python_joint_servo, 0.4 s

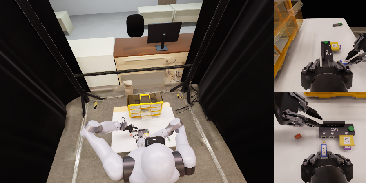R joints -2 76 -82 107 119 18 77, 320 45 23, 42 1 -91, 4 -100 0, 19. L joints -25 -49 112 -84 -63 -21 23, 417 62 61, 1 -77 -64, -100 -2 0, 28. Camera -80 74 1383, 63 -3 -78, -9 -100 -3
right.servo_j([-0.038, 1.327, -1.435, 1.872, 2.084, 0.314, 1.336])
right.gripper.move(0.019)
left.servo_j([-0.429, -0.863, 1.959, -1.472, -1.092, -0.372, 0.397])
left.gripper.move(0.028)

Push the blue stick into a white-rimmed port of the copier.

right.servo_j([-0.013, 1.335, -1.457, 1.858, 2.113, 0.324, 1.311])
right.gripper.move(0.006)
left.servo_j([-0.403, -0.891, 1.949, -1.456, -1.101, -0.367, 0.373])
left.gripper.move(0.019)
